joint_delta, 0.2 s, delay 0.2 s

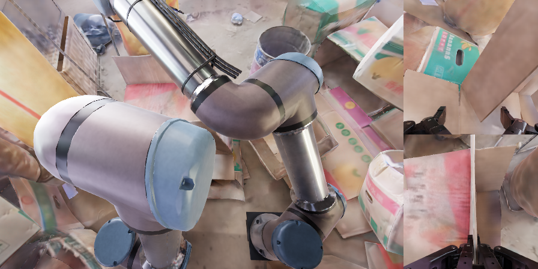R joints -48 -135 -31 -113 94 133, 625 153 478, -17 -6 -98, 98 -2 -17, 5. L joints -109 -116 -155 21 130 -288, 341 172 196, 47 51 -73, 85 -2 53, 88. Camera 75 0 941, 43 2 -90, 2 -100 -2

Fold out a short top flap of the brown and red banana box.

R500500500500500500495 L553500528513478564499
